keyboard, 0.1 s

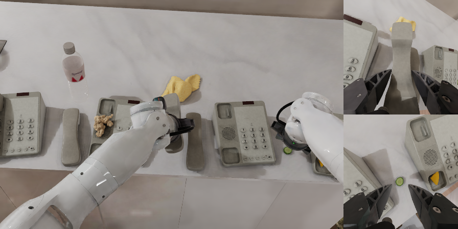R 400 807 559, 23 92 33, 83 -1 -56, 38. L 45 784 579, 25 79 56, 94 -33 5, 46. Camera 862, 4 77 63, 100 -5 0

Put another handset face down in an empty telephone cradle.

R> a2 r13 s1 x1 L> d1 r4 s1 l2 x46
